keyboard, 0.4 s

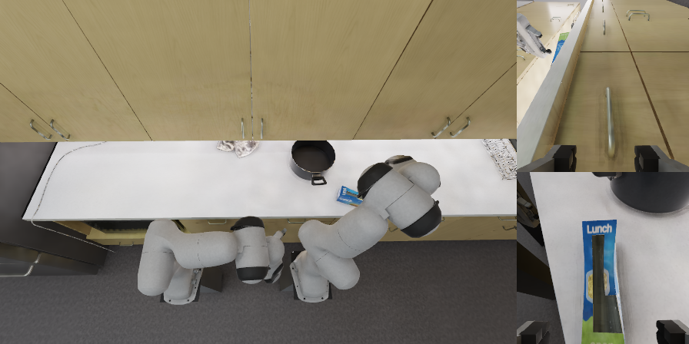R 589 1102 477, -40 91 15, 35 0 94, 77. L 148 1337 354, 71 1 70, -1 100 0, 40. Camera 1230, 0 88 48, 100 -1 0

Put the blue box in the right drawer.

L> d6 w4 e1
